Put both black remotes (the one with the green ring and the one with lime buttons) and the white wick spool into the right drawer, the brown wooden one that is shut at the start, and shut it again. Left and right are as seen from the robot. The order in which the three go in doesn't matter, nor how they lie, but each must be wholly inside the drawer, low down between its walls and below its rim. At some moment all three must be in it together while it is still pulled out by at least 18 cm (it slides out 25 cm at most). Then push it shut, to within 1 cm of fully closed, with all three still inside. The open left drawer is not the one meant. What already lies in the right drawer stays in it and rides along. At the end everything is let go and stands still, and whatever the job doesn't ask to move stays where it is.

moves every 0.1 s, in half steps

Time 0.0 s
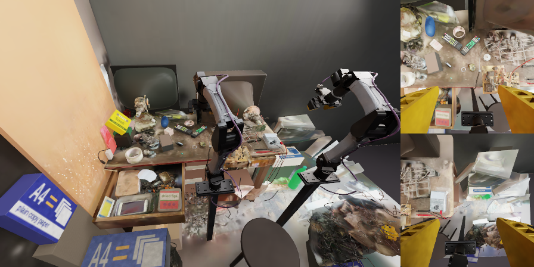C537 R678608455497589546599498511093 L501605438492586551599503510093

R481512481504494493500
R460522462511488487500
R444528446516482482500
R464506461519490485500
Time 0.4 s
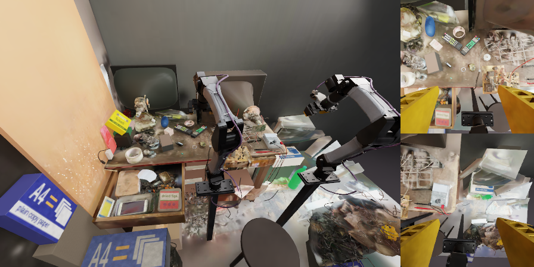C537 R670613447496589546597493522093 L501605438492586551599503510093

R472504470522494484500
R469514473523496482500
R454528462521490480500
R475512473519498485500
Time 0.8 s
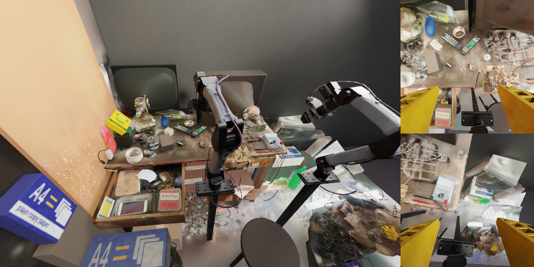C537 R662618440497585552593483533093 L501605438492586551599503510093

R480506477524502485500
R474512475525502483500
R458524461523496480500
R481510475521504486500
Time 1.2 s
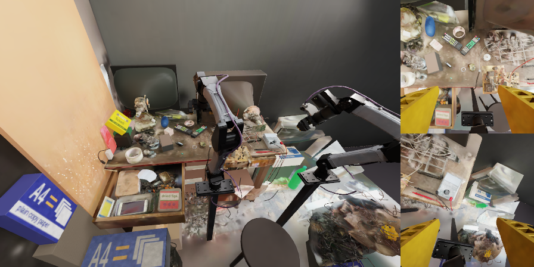C537 R653622433497581558587473542093 L501605438492586551599503510093

R488510477523510487500
R487516468524508485500
R471526453524500478500
R493516468520508483500
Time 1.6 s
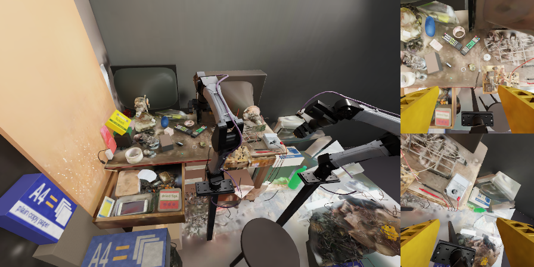C537 R644625425496576564581465547093 L501605438492586551599503510093

R500516475525510483500
R494522473526508479500
R478530459527498475500
R495518477523504480500
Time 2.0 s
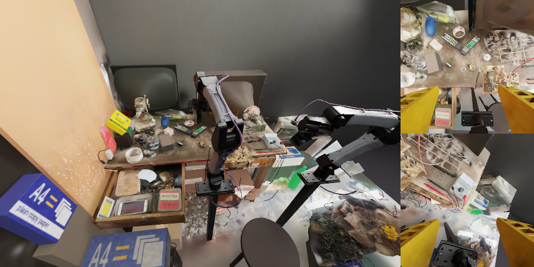C537 R637631418499572569575455548093 L501605438492586551599503510093

R497518484526502483500
R491518482529498482500
R481526475531490476500
R474534477531488474500
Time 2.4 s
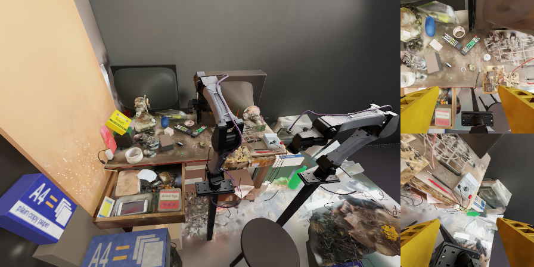C537 R631637412502567575568445548093 L501605438492586551599503510093

R473540481534486473500
R473530485531484481500
R466536489531482483500
R461542491531478483500
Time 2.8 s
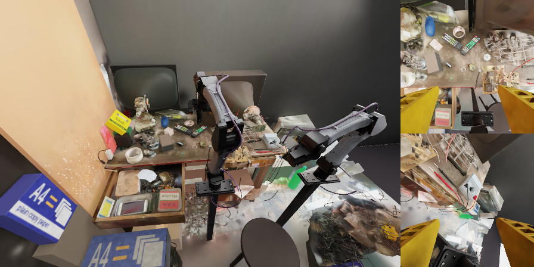C537 R626646408504559581556432547093 L501605438492586551599503510093

R465542493531478483500
R462548494531476481500
R461552498531474481500
R464548501529474482500
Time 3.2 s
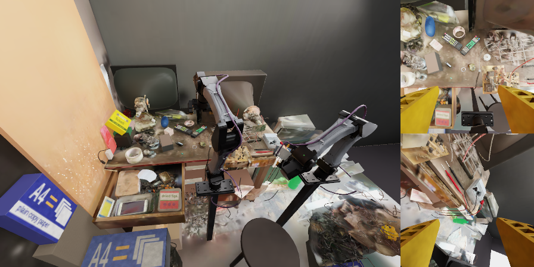C537 R620658406501550587544422544093 L501605438492586551599503510093

R465552505528472480500
R462556507528470478500
R464558507529470476500
R465562510530470474500
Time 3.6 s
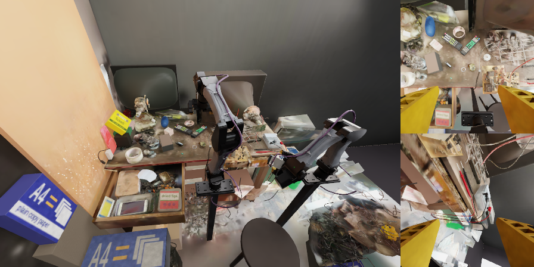C537 R616670406497543590532415542093 L501605438492586551599503510093

R465562512529468476500
R465562512531468474500
R466564514531468474500
R465564516531470474500
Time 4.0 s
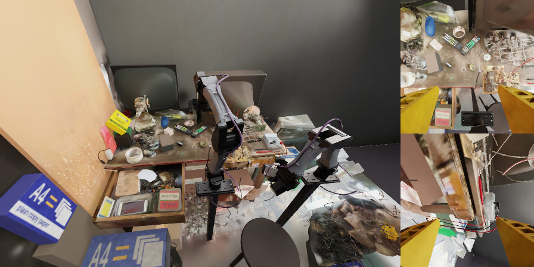C537 R611683407489536593516409537093 L501605438492586551599503510093

R467558517528472478500
R475536513525478483500
R477526513524480485500
R481522513524482485500
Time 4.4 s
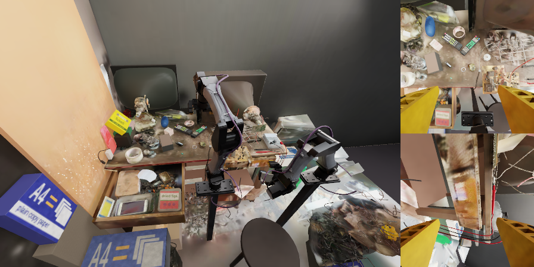C537 R607692408482532593507406533093 L501605438492586551599503510093

R487524513524484485500
R492520512522486484500
R492512510521488488500
R494506511520490490500
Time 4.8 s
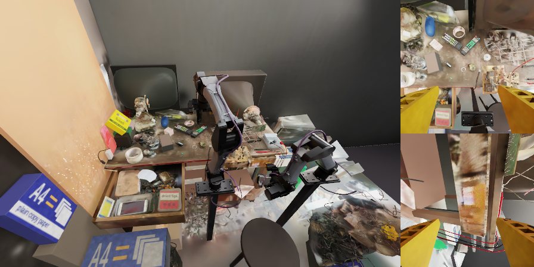C537 R605698408478529593500405530093 L501605438492586551599503510093

R498504512520492490500
R502504513521492488500
R505504512519494487500
R505502512518494489500
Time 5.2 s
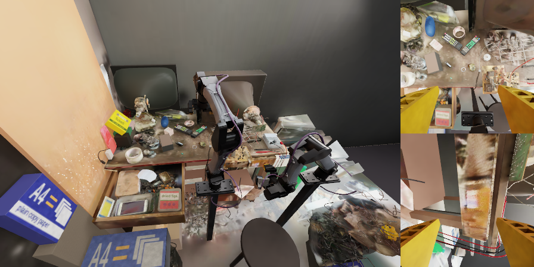C537 R603700409475528593497404528093 L501605438492586551599503510093

R505496510518496491500
R509492511517498493500
R511490512517500493500
R513488511515500492500
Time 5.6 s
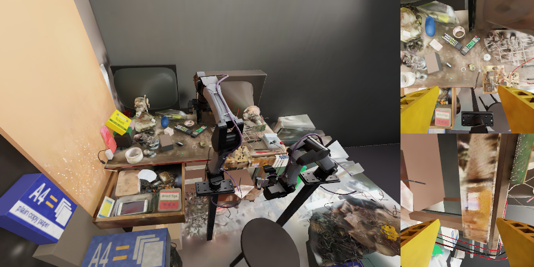C537 R602701409474527592496404527093 L501605438492586551599503510093

R515488511515500492500
R515488511515500492500
R513490511513500494500
R508494507510500495500
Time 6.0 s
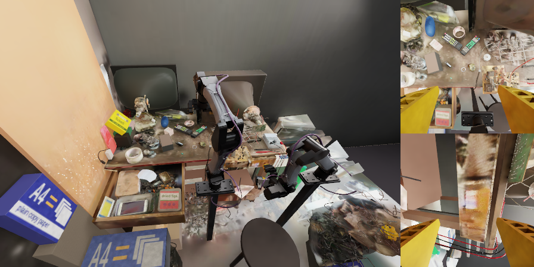C537 R604700410474523594494403523093 L501605438492586551599503510093

R503496503505500497500
hold
hold
hold
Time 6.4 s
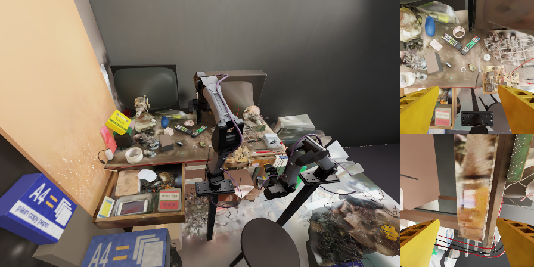C537 R604700410474522594493402521093 L501605438492586551599503510093

hold
R496498513500506500500 L500522521496508501500
R491498527498514499500 L499542542493518502500
R488496536497518501500 L499560563489526503500
R488496525498514499500 L502546553493524502500
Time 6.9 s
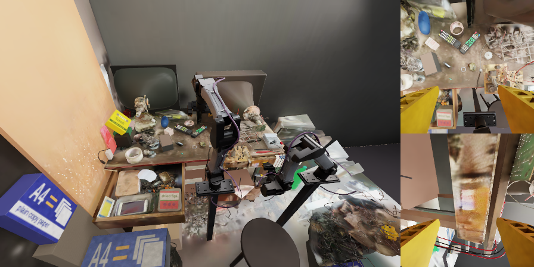C537 R603699415481522596495402521093 L500612443495589545600503505093

R490496524499512497500 L507540557497528501491
R489496528497514497500 L511540558499532502491
R486496536496516499500 L509550568497536503500
R491496529496514499500 L509544556496530501500
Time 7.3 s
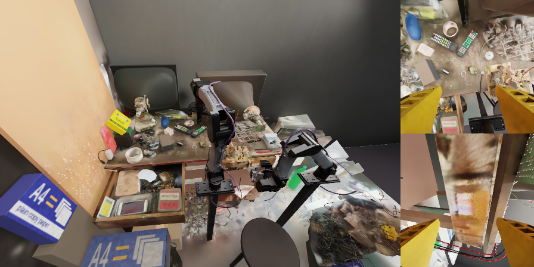C537 R602699420489522597498402522093 L499620451499591542600504493085

R494498519497510497500 L509544556496530501495
R493500515497508497500 L511544558497532501495
R491502516496508499500 L511552569496536501500
R494502513496506499500 L511538556497530501500
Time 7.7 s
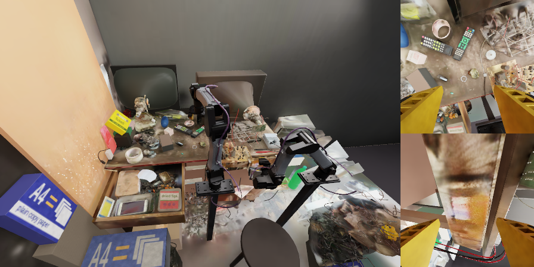C537 R600698423493522597498402522093 L499630459504594535598503480080

R498506512496506499500 L511532558499530502495
R499508510497506497500 L511524564501532503495
R494508511496506499500 L509532575501536503500
R496506507496504499500 L511530558500530500500
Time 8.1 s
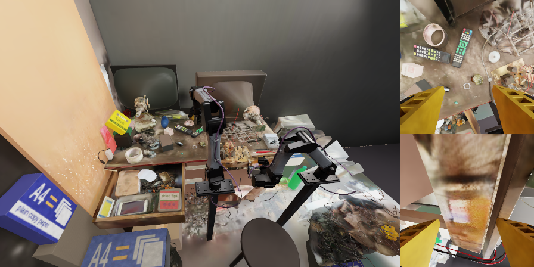C537 R600698425496522598498402522093 L499638467507595531595503468076

R498508506 L512534554498530499495
R499510504496504499500 L513532559498532499495
R496514505 L513540571496536499500
R496512505 L515536551494530498500
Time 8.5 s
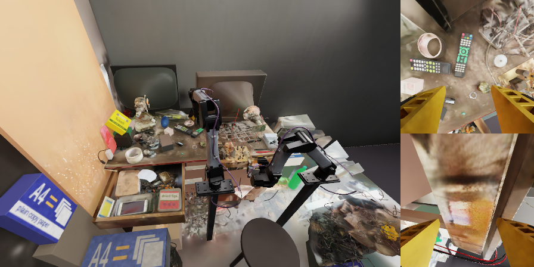C537 R600699426498522598497402522093 L498645477510596527590503457071

R497514503 L516542543492530498500
R497516501 L516544541492530498500
R496520499 L515550551490532499500
R494516500 L517546531489526496500
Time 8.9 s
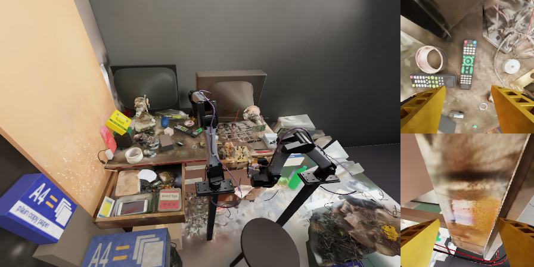C537 R601700426499521598496402521093 L497653487511596525585504447071

R490516499496502505500 L518550514487520496495
R490518499494502506500 L518544502489516496495
R490518499494502506500 L517538507491514495500
R494520498492502504500 L516538509493512496500
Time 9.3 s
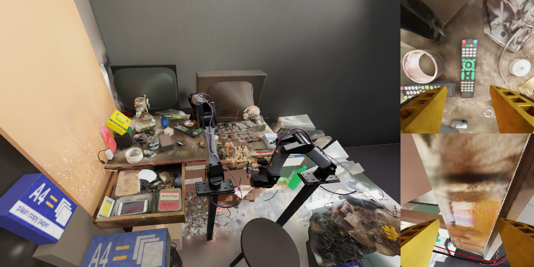C537 R601700427499519598496402519093 L498661489512597520582502442067

R494520498491502503500 L515534511495512496500
R494520498491502503500 L513526511497510497500
R494522498489500503500 L515522511499510496500
R495522496489500503500 L513516513499508496500
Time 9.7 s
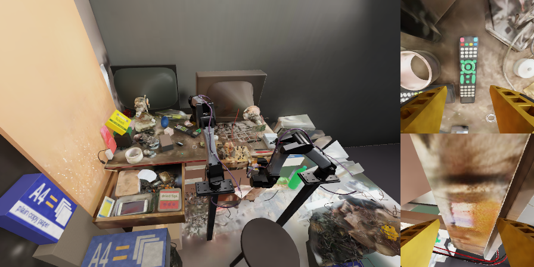C537 R601700427499518598497402518093 L498665490513598518581500441067

R494522498491500503500 L513510511501508496500
R496520501495502503500 L515506507499508496500
R495520503497502503500 L515504505499506496500
R495518503499502502500 L515504505499506496500
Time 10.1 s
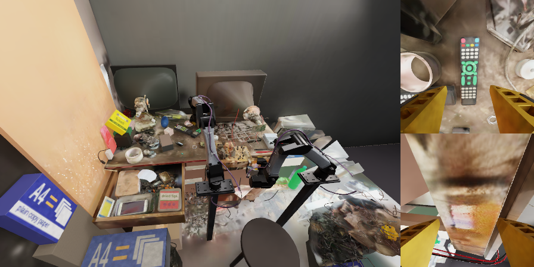C537 R600700428500515599498401515093 L498666490513597518580500440067

R499518502500500500500 L516504503499506496500
R499518502502500501500 L514502502499506496500
R499516502502500501500 L511502499
R501516504503502499500 L504500499
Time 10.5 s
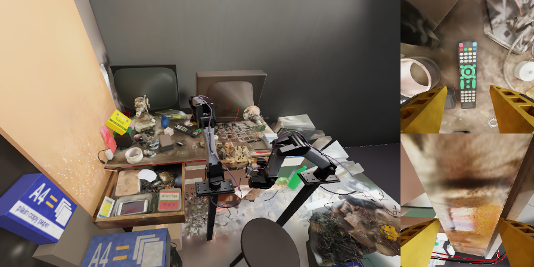C537 R600700428500509600499400509094 L499666491515597519579500438067

R501514504503502499500
R501514504503502499500
R501514503
R502514501
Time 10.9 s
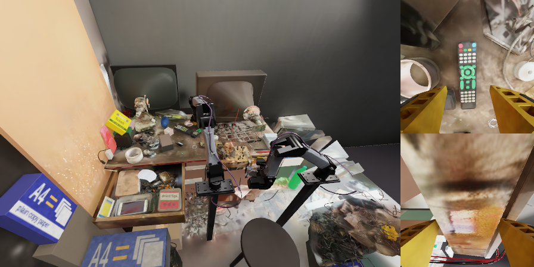C537 R599700429501504600500400504094 L499666491515597519578500438067

R502514501492500498500
R503514499492500498500
R503514499492500498500
R503514499492500498500
R503514499492500498500
R503514499492500498500
R503514499492500498500
R503514499492500498500
R503514499492500498500
R503514499492500498500
R503514499492500498500
R503514499492500498500
R503514499492500498500
R504506501494500498479 L503520499
R503498503497502497479 L506542496
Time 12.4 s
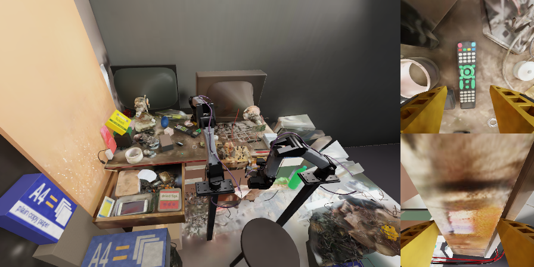C537 R599700429501503600500400503090 L500667491516597518578499438067

R502502501494500498483 L504560499
R502502501494500498483 L503566509
R504500489494496498483 L501550523508500502500
R505500477494492498490 L500548525508500502500
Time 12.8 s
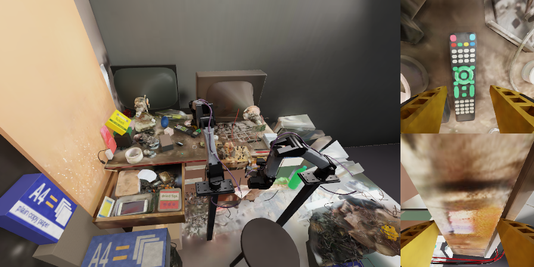C537 R599700429501503600500400503090 L500675490516597515578497438067

R510498449494480498490 L501544517506500502500
R515498423495470496490 L503538511
R512498424494470498490 L504528508
R512498418492466498490 L503520509
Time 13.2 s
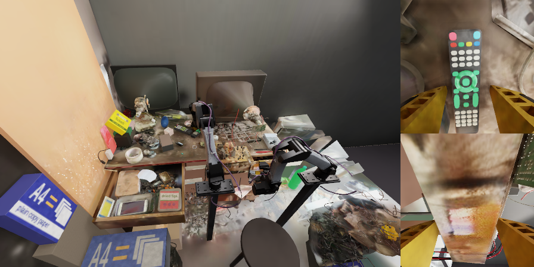C537 R600700421489501599500400501090 L500679491516597516578497438067

R514498416493464496490 L504516508
R513498427491468495490 L504516508
R514498416491462495490 L504516506
R516498413489460494490 L505516504
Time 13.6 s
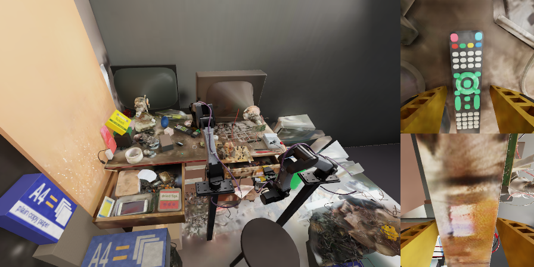C537 R601700409471500596500400500090 L500679491516597517578498438067

R514498425489466494490 L503512503
R515498421489462494490 L501506503
R516498419491462495490 L499502504
R515498429491466495490
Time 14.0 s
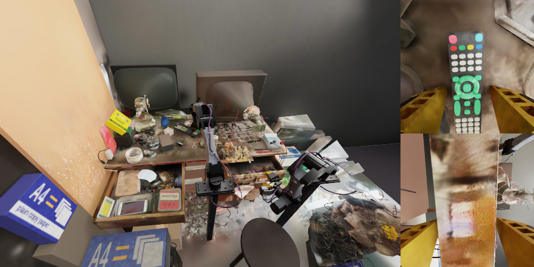C537 R602700397453501588499400500090 L500680492516597518578499438067

R516498423492462493490 L501502498499498502495
R516498417492460493490 L501502498497498501495
R515498427492466493490 L501502496
R517498421494464494490 L502502494
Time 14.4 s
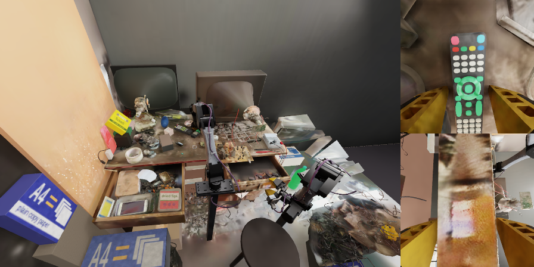C537 R603700385437501578499400501090 L500680492515597519578500438062

R518498418494462492490 L501500496
R518498426494466492490
R518498424494466492490 L501500496498500499465
R518498424494466492490 L501502496498500499465
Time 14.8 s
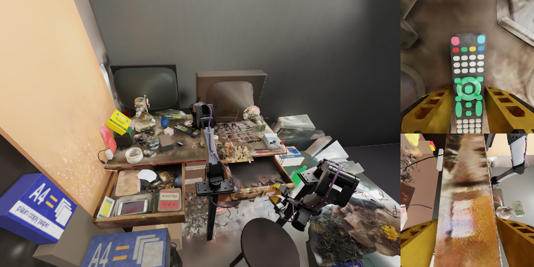C537 R604700373425501567499400501090 L500680492515597519578500438043

R515498446494476492490 L501502496498500499483
R516498465497484491490 L499500496498500499486
R513498485497490491490 L499500496498500499486
R511498493497494491490 L499500496498500499486
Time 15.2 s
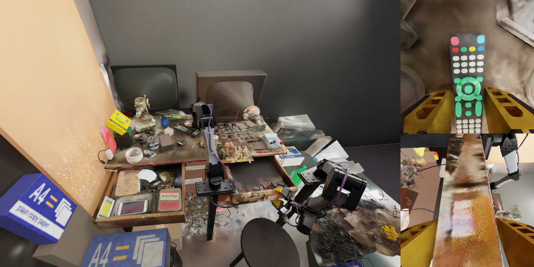C537 R605700369421501562499400501090 L500680492515597519578500438042

R511498493497494491490 L501474490
R513498494497494491490 L501446484
R513498494497494491490 L504420470
R511498493497494491490 L505396458
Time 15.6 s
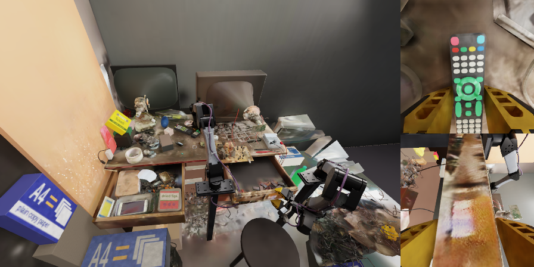C537 R605700369421501562499400501090 L501680490516598515578497438042

R513498494497494491490 L506380456
R513498494497494491490 L503388472508500502490
R513498494497494491490 L500396473510500503490
R511498493497494491490 L501410471508500502490
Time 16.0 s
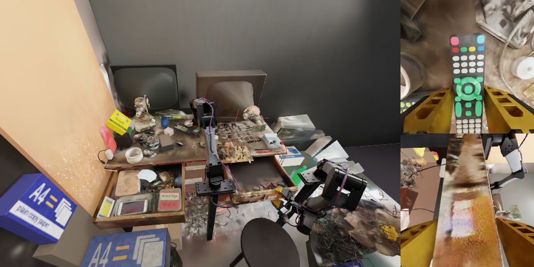C537 R605700368421501562499400501090 L502670486516598514578496438042

R513498494497494491490 L502418469508500502490
R513498494497494491490 L500418473510500503490
R513498494497494491490 L499418479511500504490
R513498494497494491490 L497422484511500504490
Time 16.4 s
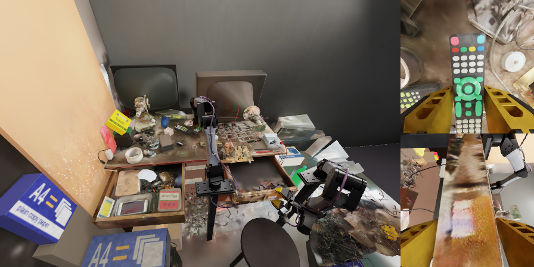C537 R605700368421501562499400501090 L502666482516598513578495438042

R513498494497494491490 L496428486510500503490
R513498494497494491490 L497432484510500503490
R512498495497494491490 L497430484511500504490
R512498495497494491490 L496426486512500502490
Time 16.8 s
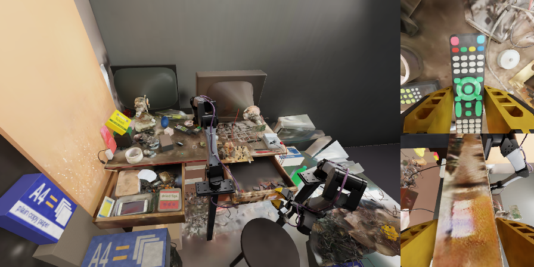C537 R605700368421501562499400501090 L503664480516598513578495438042

R512498495497494491490 L495430488512500502490
R512498495497494491490 L494438492511500504490
R512498495497494491490 L495442496511500504490
R512498495497494491490 L494442498514500502490
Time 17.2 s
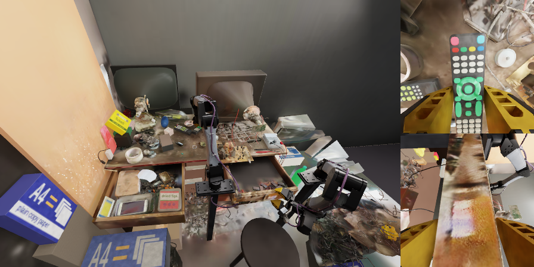C537 R605700368421501562499400501090 L503663479517598512578494438042

R512498495497494491490 L494442498514500502490
R512498495497494491490 L494442498514500502490
R512498495497494491490 L494448498511500504490
R512498495497494491490 L496464499508500502490
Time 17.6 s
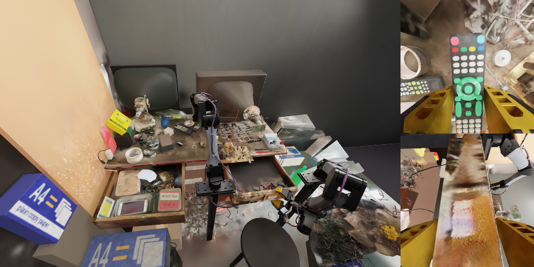C537 R605700368421501562499400501090 L503656479515597517578498438042

R512498495497494491490 L498486499
R512498495497494491490
R512498495497494491490
R512498495497494491490
R512498495497494491490
R512498495497494491490
R512498495497494491490
R512498495497494491490
R512498495497494491490
R512498495497494491490
R512498495497494491490
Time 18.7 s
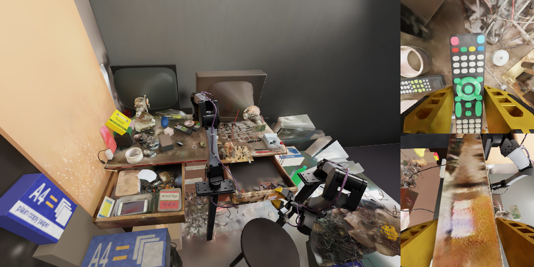C537 R605700368421501562499400501090 L503655479515597517578499438042

R508500496497494491514 L510500476502506501490
R504500499497494491500 L523498449500510500490
R500500500497494491500 L533496424502514501490
R494498498497496497500 L522484450508512501490
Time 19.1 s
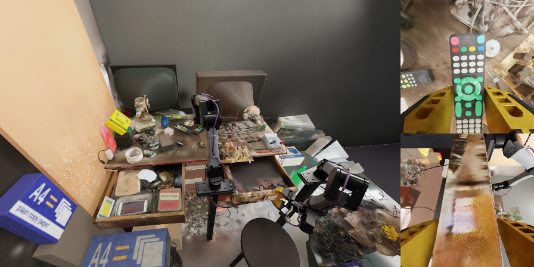C537 R606700368420504560495400501093 L505656468516598512577495437042

R492498498 L527484456512514502490
R490498497 L533492456510516501490
R492498498 L542500436506518500490
R492498498 L533498456506516500490
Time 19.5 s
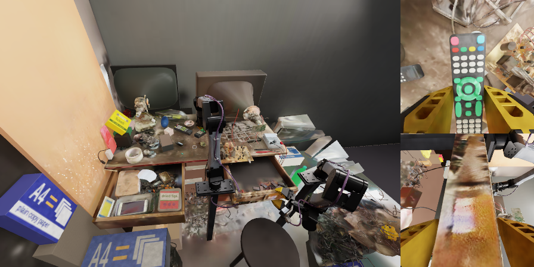C537 R606700368419506559494400502093 L510655458517598512573496432042

R494498498 L531496455509514499490
R496498499 L533498450509516499490
L541500431507518498490
L534496452507516498490
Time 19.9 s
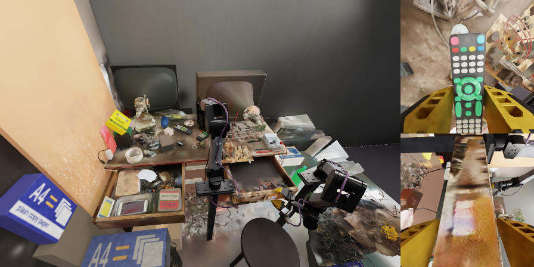C537 R605700367419506558494400503093 L514654448517598513569498428042

R502498501 L536496455507516498490
R506498496502498501500 L539502445505516497490
R506498494 L547506425501518496490
R506498496 L536502447503514497490
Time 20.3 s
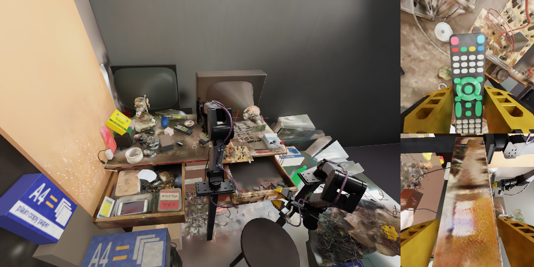C537 R605700367419506558494400503093 L519653439517597514565500424042

R507498492502498501500 L539500450503514497490
R508498488500496500500 L547506440499516496490
R509498484500494500500 L556510424497518497490
R509498484500494500500 L542506442497512497490
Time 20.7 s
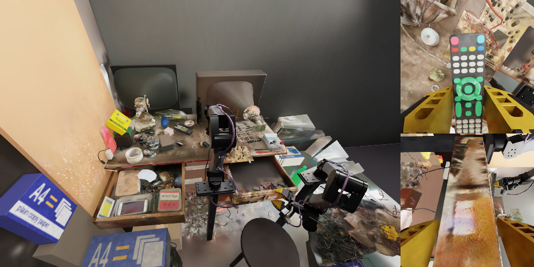C537 R605700367419504558495400501094 L525652431518597516557503418042

R508496482498492499500 L546506443495512496490
R507496479496492499500 L553510439493510496490
R507496477496492499500 L566514425490512497490
R505496478496494501500 L547510440492506498490
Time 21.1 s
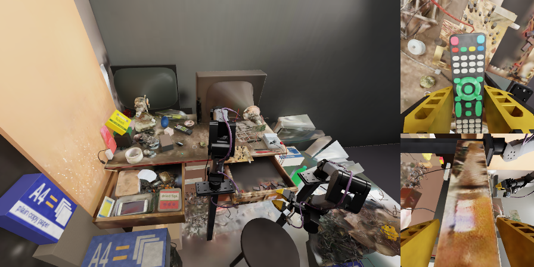C537 R606701365417506556493400500094 L534652423521597515549503413042

R505496478493494502500 L549510446492504499490
R506486483496496505500 L556514451492504499490
R507488479496494505500 L571516443491508501490
R506488481497494503500 L548514457492502499490
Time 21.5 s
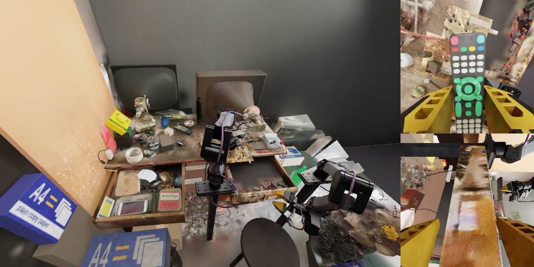C537 R607702364417507555492400500094 L545652415522597512541502409042

R505486478496494505500 L548512467494498500490
R503486478495494503500 L557514472493500502490
R504486474494494504500 L578516468495506503490
R503482478496496507500 L557514481
